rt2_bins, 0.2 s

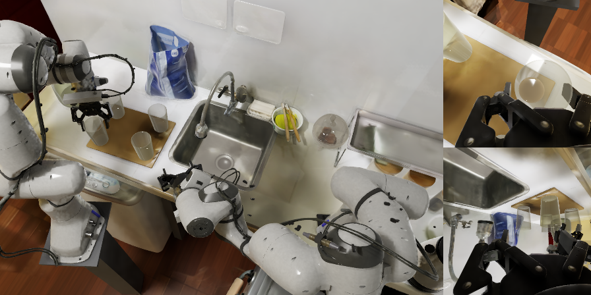R 150 118 164, 80 32 -50, -38 93 0, 89. L 347 470 88, -50 -10 -86, -17 99 -1, 89. Camera -428 -56 1222, 53 2 -85, 4 -100 0

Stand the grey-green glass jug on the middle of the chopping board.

0 128 128 128 128 128 128 0 134 129 146 128 128 128 0
